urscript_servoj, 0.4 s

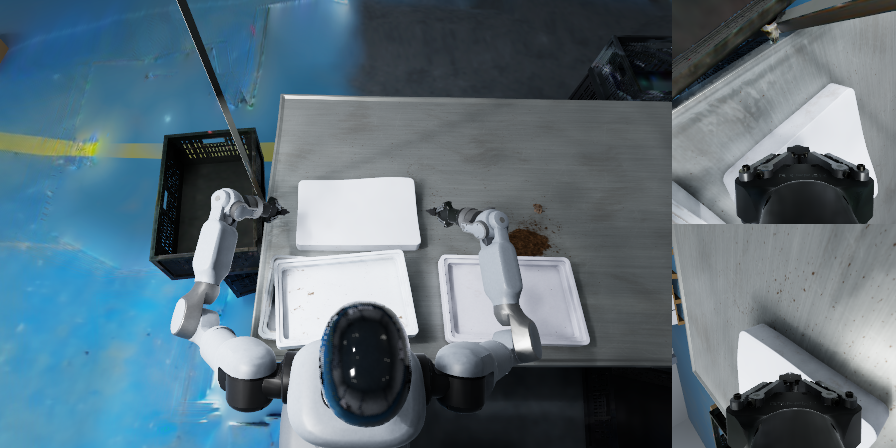R joints -40 49 13 78 151 -24 58, 627 -300 93, 54 47 -70, -71 -19 -68, 0. L joints 36 -50 -10 -76 -154 23 -71, 615 224 95, 36 -50 -79, 75 -35 57, 0. Camera -88 44 1377, 45 0 -89, 1 -100 0
servoj([-0.7050, 0.8524, 0.2339, 1.3583, 2.6304, -0.4131, 1.0145]) # right
rq_move(255) # right
servoj([0.6227, -0.8758, -0.1827, -1.3307, -2.6911, 0.4029, -1.2389]) # left
rq_move(255) # left

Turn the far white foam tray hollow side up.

servoj([-0.6560, 0.9162, 0.2570, 1.2895, 2.6266, -0.4128, 1.0846]) # right
servoj([0.5660, -0.9117, -0.1673, -1.2464, -2.7070, 0.3981, -1.2723]) # left
